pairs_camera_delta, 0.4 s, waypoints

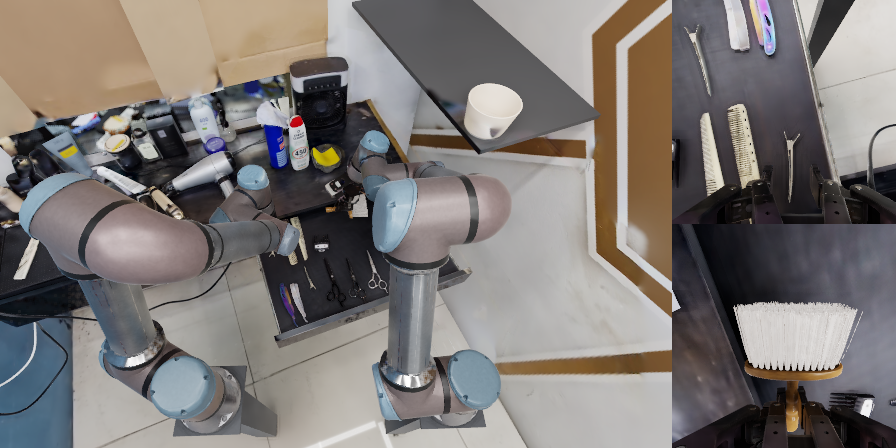R 9 -57 1244, -34 55 76, 8 83 -56, 14. L -214 52 1195, 1 56 83, -99 10 -6, 40. Camera 1035, 1 -54 -84

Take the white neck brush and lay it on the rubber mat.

R: position x=+0 y=+2 z=+1 grip=-14 | L: position x=-12 y=-19 z=-70 rotation rx=+6.3 ry=+23.7 rz=+9.6 grip=-1
